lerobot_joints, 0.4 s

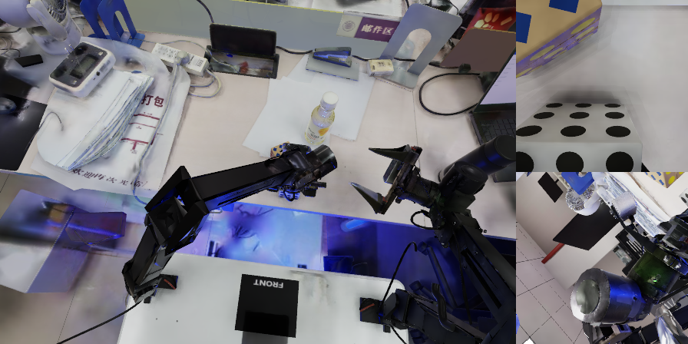R joints -8 74 32 17 -77 108, 295 -182 202, 36 93 -9, -67 19 -72, 87. L joints -53 121 94 -52 -12 -50, 295 -33 37, 24 -2 -97, -3 -100 1, 57. Camera 22 41 785, 37 2 -93, 11 -99 2
{"right_j1.pos": -8.3, "right_j2.pos": 74.3, "right_j3.pos": 32.3, "right_j4.pos": 17.1, "right_j5.pos": -77.0, "right_j6.pos": 108.3, "right_grip.pos": 99, "left_j1.pos": -53.5, "left_j2.pos": 120.8, "left_j3.pos": 93.8, "left_j4.pos": -51.8, "left_j5.pos": -11.8, "left_j6.pos": -49.9, "left_grip.pos": 65}

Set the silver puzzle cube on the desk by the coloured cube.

{"right_j1.pos": -8.3, "right_j2.pos": 74.3, "right_j3.pos": 32.3, "right_j4.pos": 17.1, "right_j5.pos": -77.0, "right_j6.pos": 108.4, "right_grip.pos": 100, "left_j1.pos": -53.6, "left_j2.pos": 120.8, "left_j3.pos": 93.1, "left_j4.pos": -52.1, "left_j5.pos": -13.3, "left_j6.pos": -50.4, "left_grip.pos": 47}
